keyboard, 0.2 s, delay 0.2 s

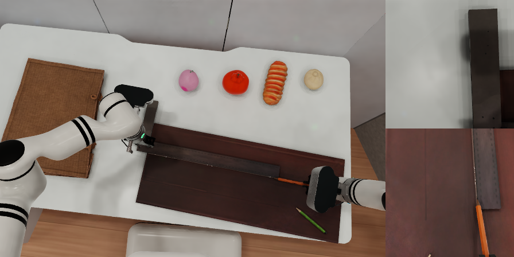R 322 898 63, -18 97 14, 22 -10 97, 7. L -153 945 192, 0 100 0, 98 0 -19, 32. Camera 971, 0 97 24, 100 0 0

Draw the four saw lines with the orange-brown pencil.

R> d1 r1 w19 k2 q1 j1 x7 L> d3 f2 w1 x32
